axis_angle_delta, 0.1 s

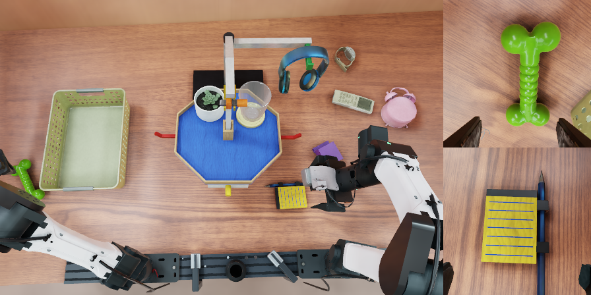R 187 -199 74, -4 57 -82, 100 5 -2, 93. L 236 603 102, 0 0 -100, 50 -87 0, 54. Camera 33 31 895, 32 0 -95, -2 -100 -1

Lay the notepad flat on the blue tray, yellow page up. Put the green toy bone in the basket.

right position: 0.0 0.0 0.0; gripper: 9.4
left position: 0.1 0.2 -1.2; rotation: -0.23 0.00 0.97 1.2; gripper: 5.5
